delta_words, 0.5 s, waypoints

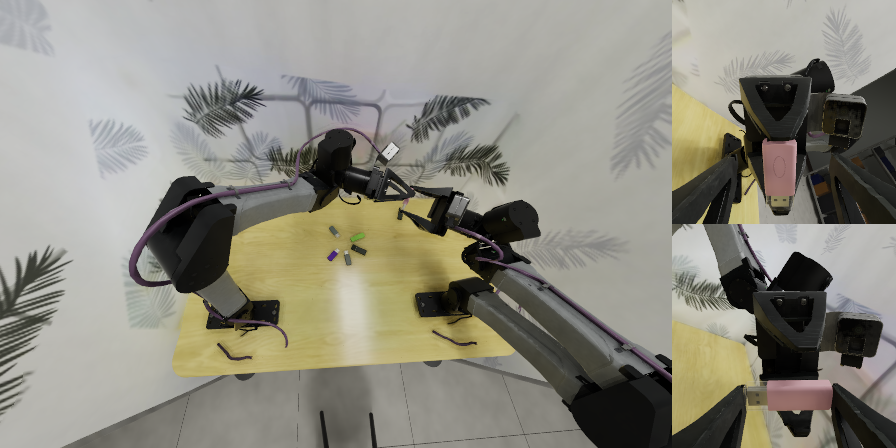R 183 352 257, -93 -13 34, 36 -56 75, 54. L 169 344 269, 95 2 -32, -16 -83 -53, 59. Camera 645, 2 88 48, 100 -3 0

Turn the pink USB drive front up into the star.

R left 1 up 4 away 2 tipaway 1 tipleft 1 close 7 L right 1 up 1 tipaway 1 close 1
